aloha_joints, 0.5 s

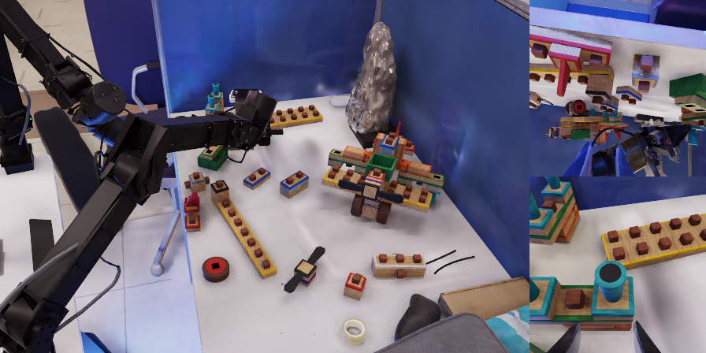R joints 31 151 128 -14 -32 -21, 523 125 66, 28 80 -52, 94 -35 -3, 39. L joints -53 90 54 -13 -31 143, 297 25 119, 70 -20 -69, 15 98 -13, 19. Camera 161 -819 740, 31 71 -63, 92 -40 0
[-0.922, 1.575, 0.951, -0.224, -0.538, 2.492, 0.22, 0.534, 2.633, 2.235, -0.236, -0.550, -0.368, 0.44]

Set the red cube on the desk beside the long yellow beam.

[-0.922, 1.575, 0.951, -0.224, -0.538, 2.492, 0.23, 0.504, 2.493, 2.074, -0.187, -0.569, -0.394, 0.43]
